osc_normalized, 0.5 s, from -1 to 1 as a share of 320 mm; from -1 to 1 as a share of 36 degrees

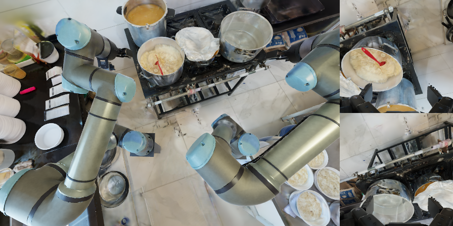R 373 -372 435, 49 -1 -87, 3 100 0, 88. L 382 352 437, 49 -3 -87, 3 100 -2, 88. Camera -69 90 986, 29 3 -96, 3 -100 -3

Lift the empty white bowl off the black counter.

[0.000, 0.000, 0.000, 0.000, 0.000, 0.000, -1.00, 0.076, 0.183, -0.091, 0.128, 0.046, 0.058, -1.00]
